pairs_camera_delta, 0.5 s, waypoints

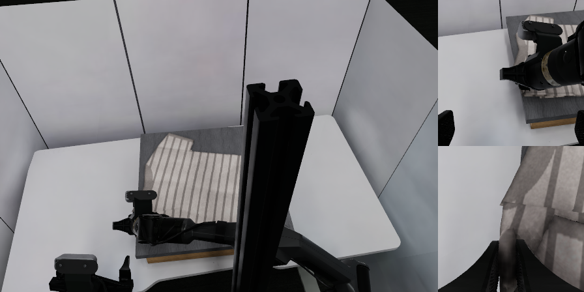R -236 217 1034, -37 12 92, 93 4 36, 12. L -255 254 792, 1 -36 93, 100 3 0, 99. Camera 1049, 0 -66 -75

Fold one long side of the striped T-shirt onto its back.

R: position x=+1 y=+0 z=+1 rotation rx=-0.1 ry=+0.0 rz=+0.1 grip=+23 | L: position x=+0 y=+0 z=+0
